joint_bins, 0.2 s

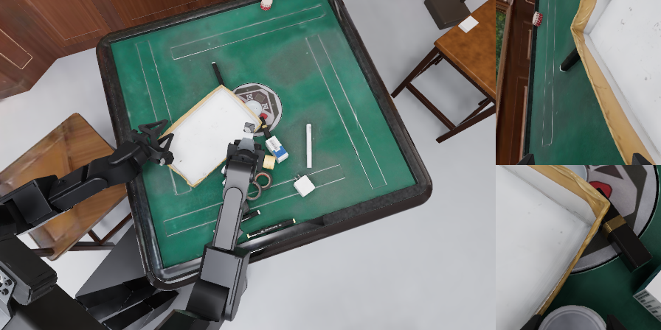R joints -21 1 23 -84 -10 1 58, 524 -30 70, 64 30 -71, 42 -91 0, 31. L joints -4 -21 -22 115 -41 -15 -41, 406 180 114, 94 1 -34, -31 -40 -86, 48. Camera 292 -211 926, 20 16 -97, 60 -80 -1

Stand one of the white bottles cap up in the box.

127 128 127 126 127 128 129 59 132 121 118 132 113 117 124 121
